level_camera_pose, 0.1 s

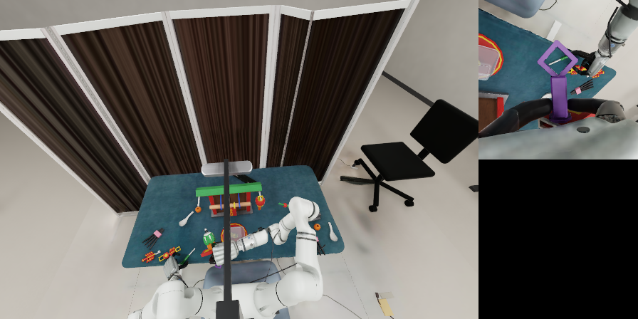R -146 938 276, -50 84 19, -75 -32 -57, 15, tips 3 106 104, -9 120 135, -14 82 80, -29 82 69, -48 84 66. L -381 1211 333, 45 63 63, -80 -2 60, 60, tips -2 86 123, 13 136 140, 14 82 76, 29 81 63, 47 85 58. Camera 1255, -3 73 69, 100 4 0
R464734319450584519425468443015t500500500i500500500m500500500r500500500l500500500 L405803333545563563420498560060t500500500i500500500m500500500r500500500l500500500

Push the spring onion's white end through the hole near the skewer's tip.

R464734319450585519424468443000t500500501i500499500 L405803334545563563420498560062
